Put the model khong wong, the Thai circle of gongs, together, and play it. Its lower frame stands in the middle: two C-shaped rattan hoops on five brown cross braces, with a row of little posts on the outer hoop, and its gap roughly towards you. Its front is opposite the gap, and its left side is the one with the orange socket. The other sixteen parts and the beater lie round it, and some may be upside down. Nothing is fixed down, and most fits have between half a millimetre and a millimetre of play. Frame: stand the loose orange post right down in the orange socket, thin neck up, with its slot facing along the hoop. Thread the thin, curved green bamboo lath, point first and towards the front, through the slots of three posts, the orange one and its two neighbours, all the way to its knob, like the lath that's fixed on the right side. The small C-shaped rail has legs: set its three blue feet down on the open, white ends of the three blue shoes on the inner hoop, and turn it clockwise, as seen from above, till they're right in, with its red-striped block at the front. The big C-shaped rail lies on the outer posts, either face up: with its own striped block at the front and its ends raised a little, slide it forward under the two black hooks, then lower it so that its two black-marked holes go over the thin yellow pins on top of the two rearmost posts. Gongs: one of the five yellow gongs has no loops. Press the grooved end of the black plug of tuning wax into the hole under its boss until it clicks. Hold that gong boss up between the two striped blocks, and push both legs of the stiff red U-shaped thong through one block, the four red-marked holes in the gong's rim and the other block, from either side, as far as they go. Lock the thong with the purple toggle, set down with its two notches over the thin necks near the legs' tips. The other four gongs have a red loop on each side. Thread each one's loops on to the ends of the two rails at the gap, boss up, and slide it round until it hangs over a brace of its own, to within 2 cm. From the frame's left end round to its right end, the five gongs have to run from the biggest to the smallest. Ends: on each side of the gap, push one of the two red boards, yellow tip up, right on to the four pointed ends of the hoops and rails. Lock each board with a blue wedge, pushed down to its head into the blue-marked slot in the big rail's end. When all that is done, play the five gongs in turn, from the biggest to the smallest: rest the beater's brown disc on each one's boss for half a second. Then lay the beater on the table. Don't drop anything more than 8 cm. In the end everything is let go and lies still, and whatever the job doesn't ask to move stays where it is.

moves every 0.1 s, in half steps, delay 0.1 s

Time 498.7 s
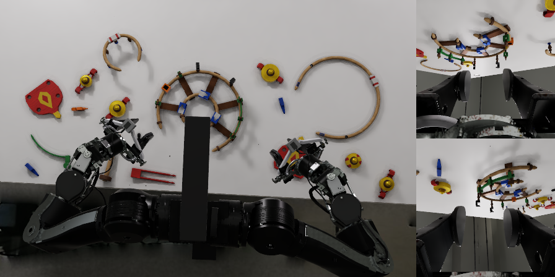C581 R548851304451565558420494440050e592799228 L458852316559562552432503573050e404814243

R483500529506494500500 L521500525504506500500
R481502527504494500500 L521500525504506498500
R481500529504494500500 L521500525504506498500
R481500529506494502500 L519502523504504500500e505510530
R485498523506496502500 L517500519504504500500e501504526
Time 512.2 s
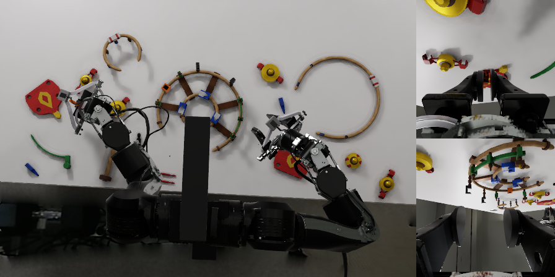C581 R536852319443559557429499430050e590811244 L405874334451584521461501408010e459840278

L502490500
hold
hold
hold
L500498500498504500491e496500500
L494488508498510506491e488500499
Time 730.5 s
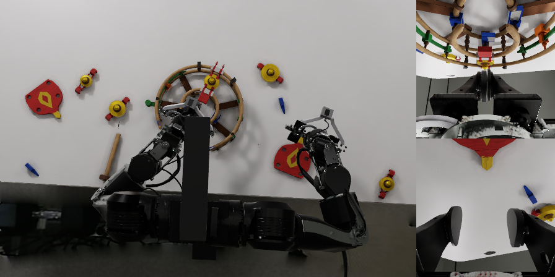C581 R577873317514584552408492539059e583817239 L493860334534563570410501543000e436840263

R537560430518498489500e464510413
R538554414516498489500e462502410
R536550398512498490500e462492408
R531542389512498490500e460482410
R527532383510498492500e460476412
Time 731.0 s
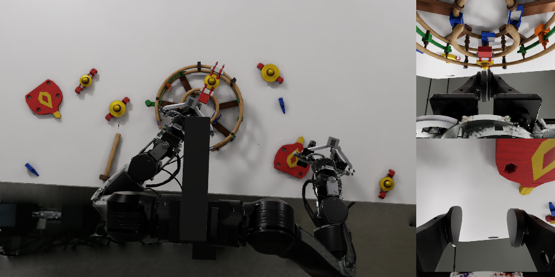C581 R587881302520570568406495533059e576817220 L493860334534563570410501543000e436840263

R525524379506500492500e463470417
R521514383504500494500e465466427
R514506393502498496500e469464437
R512502407500500498500e474468449
R509500428500500498500e478474463
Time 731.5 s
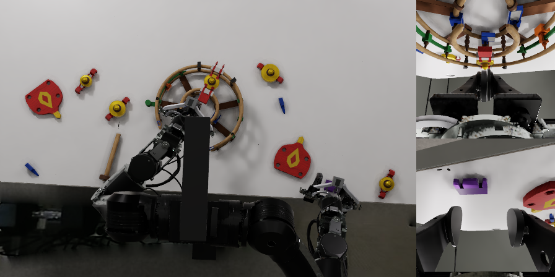C581 R591882280522564574405498530059e569811205 L493860334534563570410501543000e436840263

R504502452e485484477
R501504474e492492488
R499502488
R500502494
R500502496
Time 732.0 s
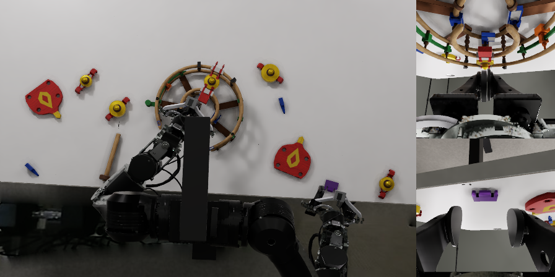C581 R592882274522564574405499530059e567808201 L493860334534563570410501543000e436840263

hold
hold
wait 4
R500506502
R500510502
R498512504
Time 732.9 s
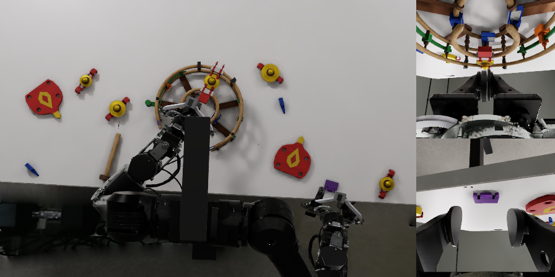C581 R592884273523565573405500531059e567809202 L493860334534563570410501543000e436840263

R496512506
R496510506
R498510506
R498508506
R498508506
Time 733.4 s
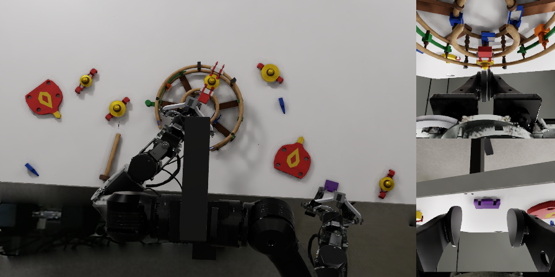C581 R592886274523564573405500531059e566810203 L493860334534563570410501543000e436840263

R496506504
R496506504
R496506504
R498506504
R498506506
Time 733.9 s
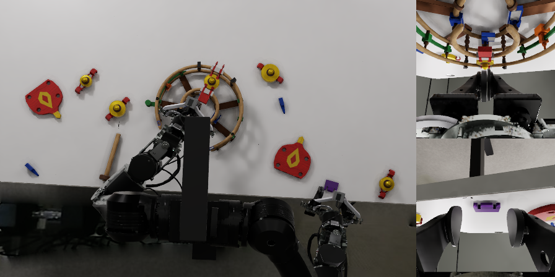C581 R592887274523564573405499531059e566811203 L493860334534563570410501543000e436840263

R496506506
R496506506
R496506504
R498506504
R498506504
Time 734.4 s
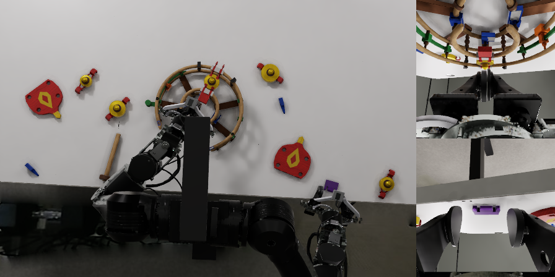C581 R592888274523564573405499531059e566812204 L493860334534563570410501543000e436840263

R498506504
R496504504
R496502504
R496500502
R498500502502500502460
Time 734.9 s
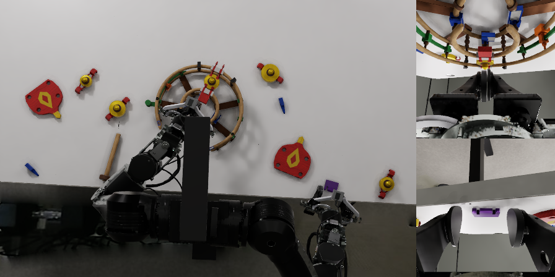C581 R592889275523564573405499531059e566813205 L493860334534563570410501543000e436840263

R498500502502500500460
R498502502500500500460
R498502502500500500463
R500500502500500500464
R500500500500500500464
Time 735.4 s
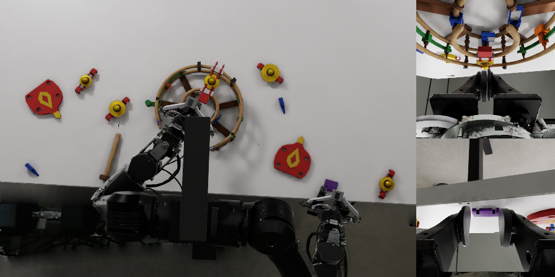C581 R592889275523564574405499530037e566813205 L493860334534563570410501543000e435840263

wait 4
L488504499498500500500e494498498
L454518498490496504500e476492493
L406532496480490509500e449480486
L360538492473486513500e427468481
L325528485469484515500e411452474
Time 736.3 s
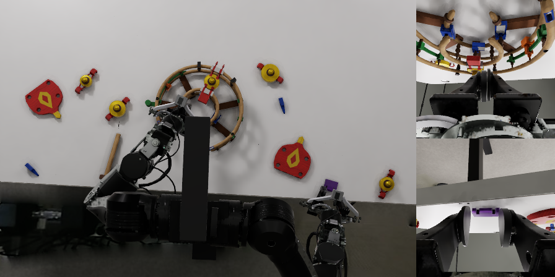C581 R592889275523564574405499530037e566813205 L480865332530572563408504539000e428836261

L307508482469484517500e401438472
L305482480473484515500e401424474
L317454482479486515500e405414476
L337432483485492515500e415408480
L365420488489496512500e429410485
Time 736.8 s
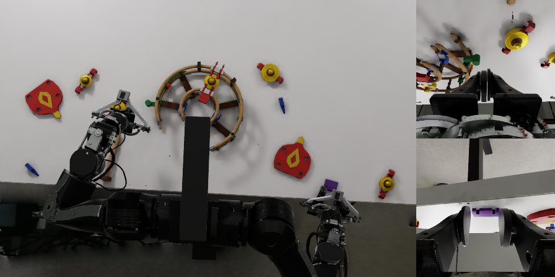C581 R592889275523564574405499530037e566813205 L439859328518586547404504529000e408821256

L396420490492498510500e446418490
L426432495496500510500e460434494
L456456496498502508500e476456495
L480480497e490480498
L494496498
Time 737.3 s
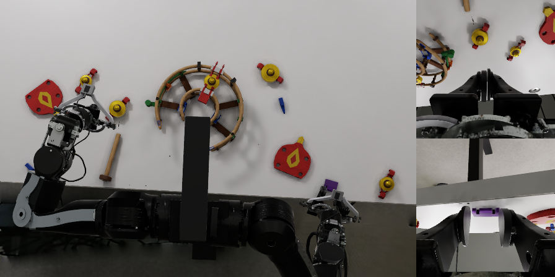C581 R592889275523564574405499530037e566813205 L424845326513589544404500528000e399807254

hold
hold
hold
L498520500e506512496
L498558502e518534491
L502572500e524542491
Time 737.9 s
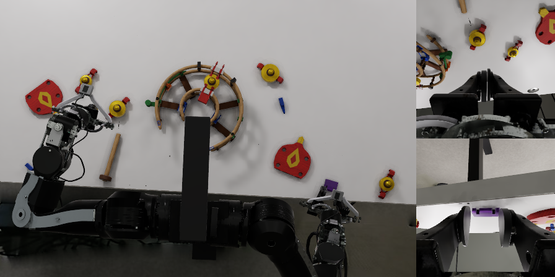C581 R592889275523564574405499530037e566813205 L422849327511588546404497529000e399808254

L510552494e516528491
L508518496
L504504500
hold
hold
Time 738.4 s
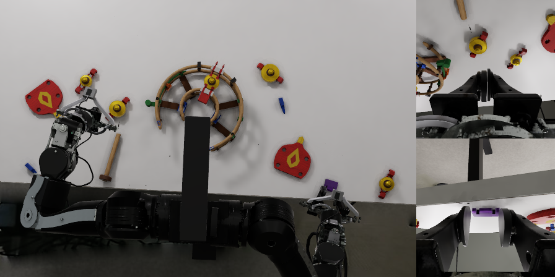C581 R592889275523564574405499530037e566812204 L423855327513589544404500528000e401812253

R500488498
R500476496
R498468494
R502466492
R502466492
R502476494
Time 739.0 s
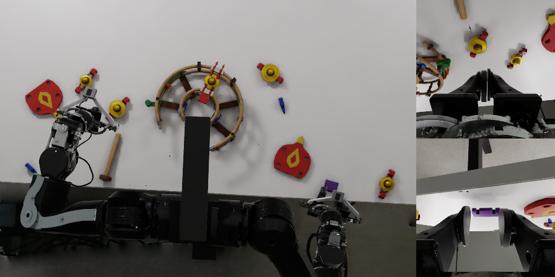C581 R591883274522564574405499530037e566808201 L423855327513589544404500529000e401812253

R500476494
R500472494
R500466494
R502466492
R502466492
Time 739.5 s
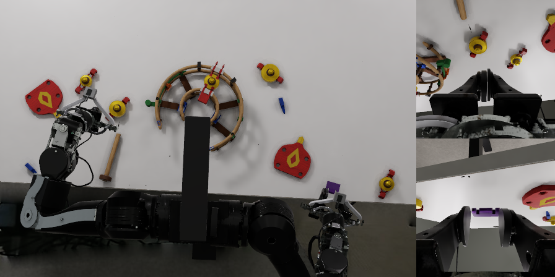C581 R591877273522564574405498530037e566804199 L423855327513589544404500528000e401812253

R502476494
R500488498
R500494500
R502496502
R502496502
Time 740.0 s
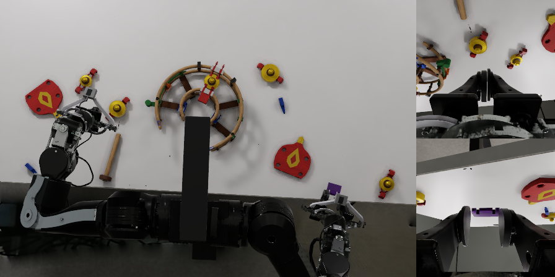C581 R591874272522564573405499530037e567801197 L423855327513589544404500528000e401812253

R502496502
hold
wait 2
R494500508e500504502
R479502525504492502490e504512508
R456502552510484504490e509524518
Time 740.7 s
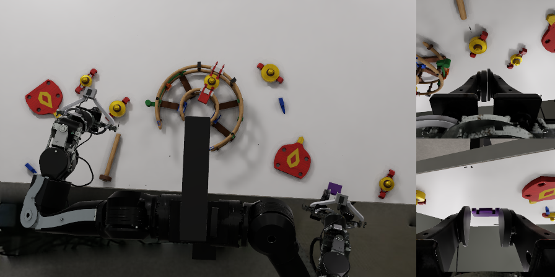C581 R590874273522564574405499530037e567803198 L423855327513589544404500528000e401812253

R431500581516474507490e513536531
R410492606524464507490e518546543
R393482623530456507490e520552555
R377470631532450507490e525556567
R363454634536446504490e527556579
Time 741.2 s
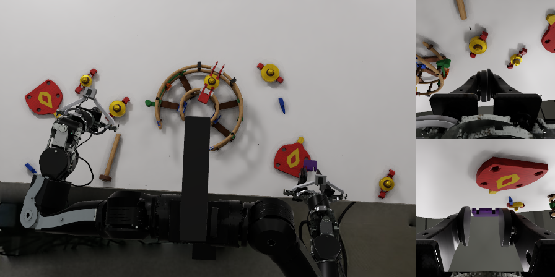C581 R568873295494551586400490499037e571811208 L423855327513589544404500528000e401812253

R355438630540440502490e530552591
R349426616542436500490e530544599
R350416600544434496490e531536607
R355412580546434492490e531526611
R364414560545434486490e529514613
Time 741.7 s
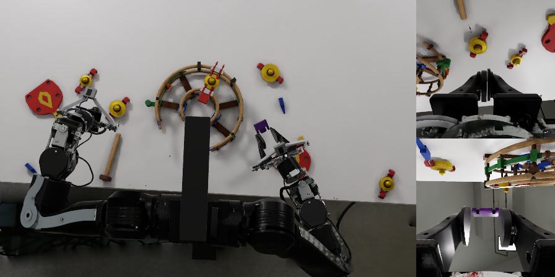C581 R529856319444522580418503443037e578820232 L423855327513589544404500528000e401812253

R377420537543434482490e529502611
R391426521541436480490e529490609
R410438508539440478490e526480603
R428450497537444476490e524472595
R448462492533450475490e522466583
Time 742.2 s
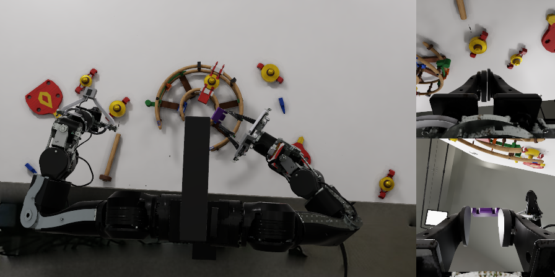C581 R507844320415514551455532417036e584818252 L423855327513589544404500528000e401812253

R461472488529456475490e519464573
R476480489527462475490e517462561
R486488489523468479490e512464552
R494492492517474481490e510468540
R498494494511482486490e507476530
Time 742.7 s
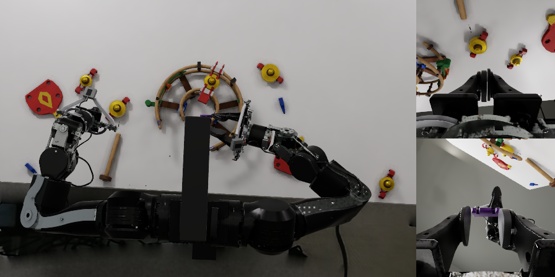C581 R501841316407523527489553416036e587811265 L423855327513589544404500528000e401812253

R498494498510488492490e505484518
R498496500506494496490e502492510
hold
hold
hold
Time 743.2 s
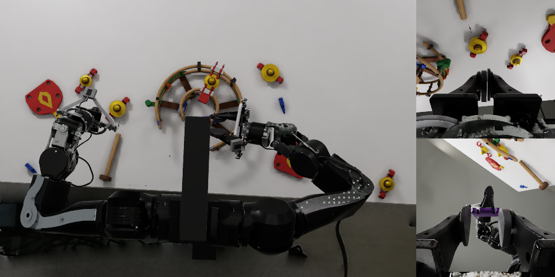C581 R500840316406525524494556417036e588809268 L423855327513589544404500528000e401812253

hold
L500500502502500500500e500500500
L500498508506500500500e500500500
L503498516508502502500e500502502
L505498524512504503500e502502506
L507494534518506503500e502502508
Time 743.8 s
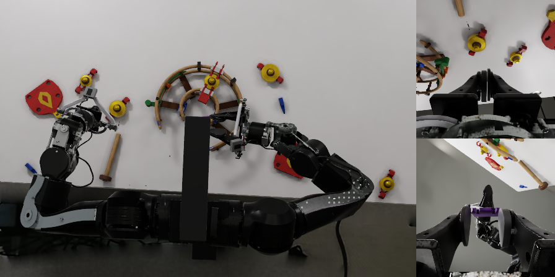C581 R500840316406526523495556417036e588809268 L424855329512587548404497529000e401812253

L512492542524508503500e502502510
L516490547526512503500e503504512
L522486549528514503500e503504516
L526482553532516503500e503504516
L532480553536520502500e505504516
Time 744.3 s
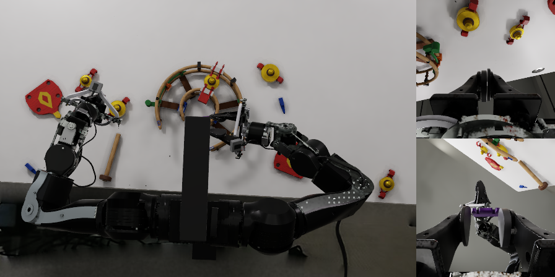C581 R500840316406526523495556418036e588809268 L427853340515573566408486537000e402813256

L538478550536522502500e505506518
L548474546536524500500e505504520
L556470542538528500500e505504522
L561468533538532500500e505502522
L567468525536536500500e505502524
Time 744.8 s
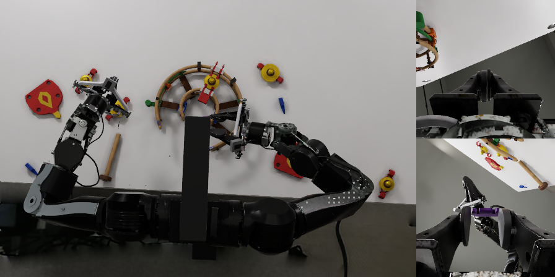C581 R500840316406526523495556418036e588809268 L439847350532549581419470550000e403814261

L573468515536538498500e505502524
L578470507534542497500e505502526
L580474495532544497500e505500526
L579474485530544495500e505500526
L579476473528548495500e505498526
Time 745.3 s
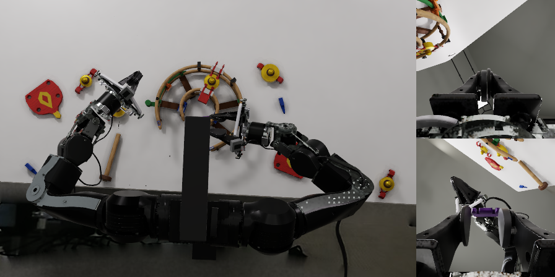C581 R500840316406526523495556418036e588809268 L458840350562525575439454565000e404814266

L575480463524548495500e505498526
L568484455522548495500e505496524
L562488447518548493500e505496524
L554492444514548493500e505496524
L546494442512546494500e505496522
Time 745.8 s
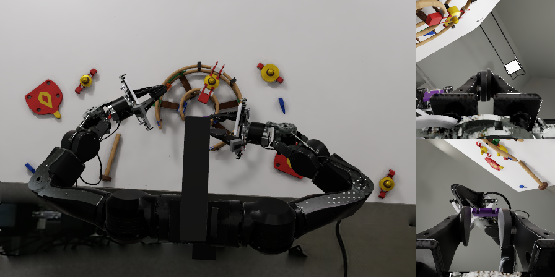C581 R500840316406526523495556418036e588809268 L474837337589510544468445577000e404813271

L538496442510544494500e505496522
L530498443508540494500e505496520
L522498445504536496500e503494518
L516498449502534496500e503494516
L510498456502530496500e503496514
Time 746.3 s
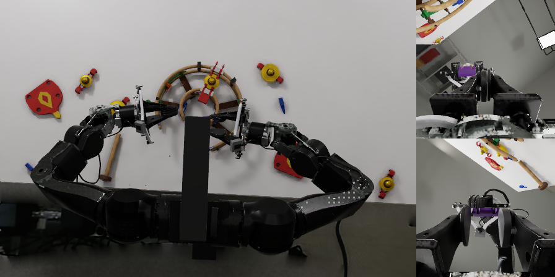C581 R500840316406526523495556418036e588809268 L481837321599504511493442581000e405812275

L506498464502524498500e503496512
L505498470500520498500e502498510
L503498480500516498500e502498508
L502498490500508498500e502500506
L502498498e500500504
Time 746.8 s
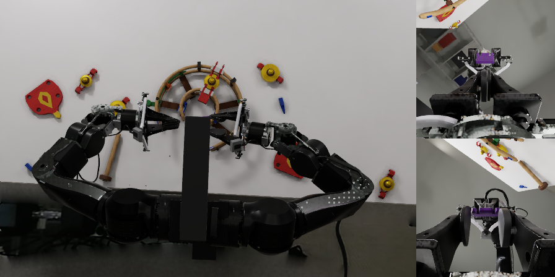C581 R500840316406526523495556418036e588809268 L482838315600502496504442581000e405811277

hold
L500496502
L500496502
L500496502
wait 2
L522500499e508508506
L560500497e521522513
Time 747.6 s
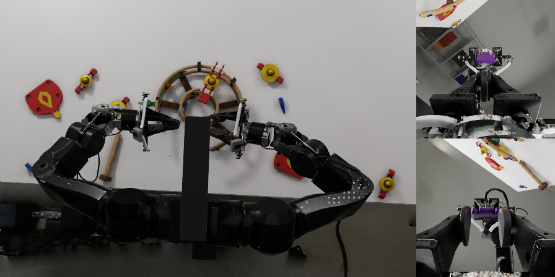C581 R500840316406526523495556418036e588809268 L482838315600502497504442581000e406812277

L574498493502502500500e527528517
L550494490e518520511
L518498495
L502500500
hold
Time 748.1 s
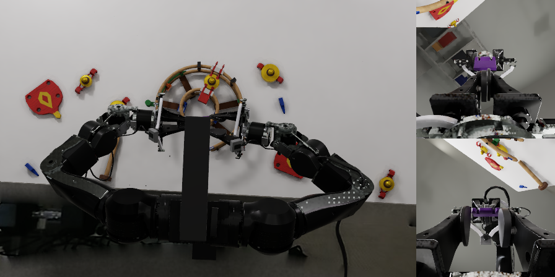C581 R500840316406526523495556418036e588809268 L492837314600502496505441581000e409815279

hold
L500502500498500502540
L500502500498500500540
L500500500500500500540
L500500500500500500522
L500498500500500500509
hold
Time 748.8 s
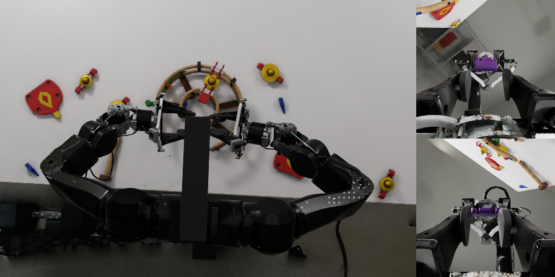C581 R500840316406526523495556418036e588809268 L492838314600502495505442581051e409815279

hold
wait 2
L506500500
L510500498
L512500497
L512500497
